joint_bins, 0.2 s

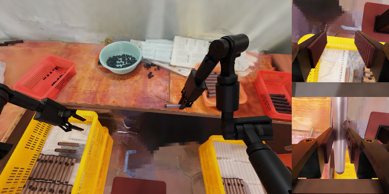R joints -27 72 99 -80 33 139 114, 518 -212 128, -1 8 -100, -100 -9 1, 21. L joints 51 50 -85 -113 -81 103 17, 390 315 59, 4 -41 -91, -99 -13 1, 47. Camera 167 -51 751, 53 4 -85, 9 -100 0

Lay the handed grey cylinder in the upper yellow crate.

132 150 118 127 120 124 143 0 97 143 149 130 134 133 101 147
